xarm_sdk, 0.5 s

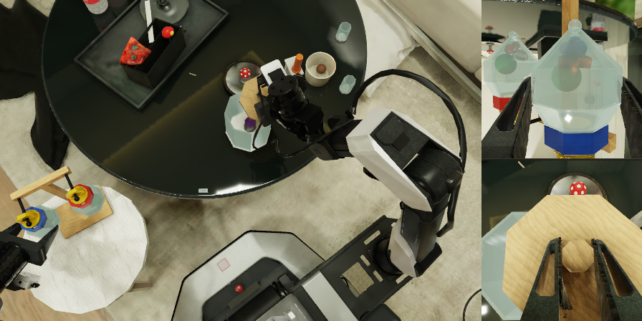R 458 -304 179, 78 -11 -62, -13 -99 0, 22. L 517 266 138, 50 -65 -57, 79 62 -1, 66. Camera 167 -18 992, 23 -17 -96, -59 -81 0
right.set_servo_cartesian([458.4, -303.9, 178.5, 179.9, -52.0, -7.6])
right.set_gripper_position(184)
left.set_servo_cartesian([516.7, 266.1, 138.1, -179.1, 55.1, 128.7])
left.set_gripper_position(555)

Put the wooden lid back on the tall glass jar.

right.set_servo_cartesian([462.3, -259.9, 170.4, 180.0, -52.1, -8.0])
right.set_gripper_position(60)
left.set_servo_cartesian([516.3, 266.3, 129.2, -179.2, 55.1, 128.7])
left.set_gripper_position(663)
